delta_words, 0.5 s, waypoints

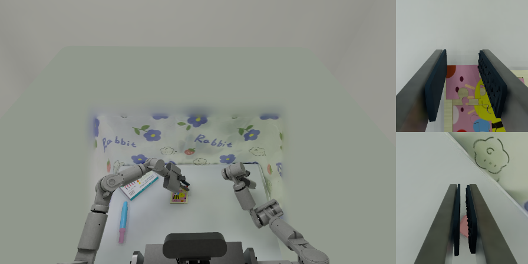R 343 1130 634, 59 76 29, 68 -26 -69, 5. L -40 1185 626, 62 79 -1, -1 0 -100, 27. Camera 1239, 2 74 68, 100 -2 0

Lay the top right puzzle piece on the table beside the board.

R right 0 tipaway 0 close 1 L right 34 up 29 near 13 ccw 1 tipright 2 close 5
